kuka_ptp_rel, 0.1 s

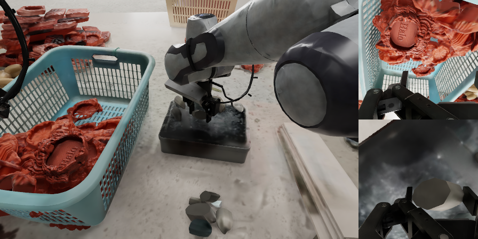R joints 32 37 -14 -91 7 127 60, 652 -73 104, 0 -5 -100, 70 71 -4, 69. L joints 3 -63 8 -160 5 125 4, 344 366 390, 47 1 -88, -2 100 0, 88. Camera -4 36 672, 75 -4 -66, -5 -100 0

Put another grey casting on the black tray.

R: PTP_REL {A1 0.30, A2 0.13, A3 -0.32, A4 0.13, A5 0.03, A6 -0.09, A7 0.17}
R: GRIP(29.3)
